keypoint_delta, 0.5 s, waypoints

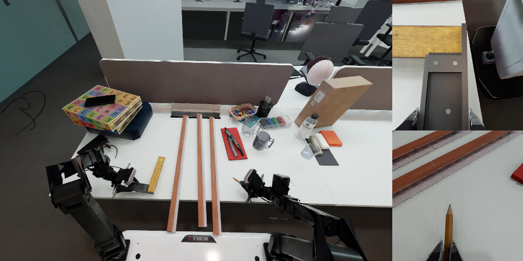R 233 762 325, -66 51 55, 65 1 76, 6. L -278 761 306, 70 71 -12, -16 -1 -99, 38. Camera 813, 1 76 66, 100 -2 0

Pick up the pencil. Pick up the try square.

R417471557502532454484528451 L578476449511501614464501569
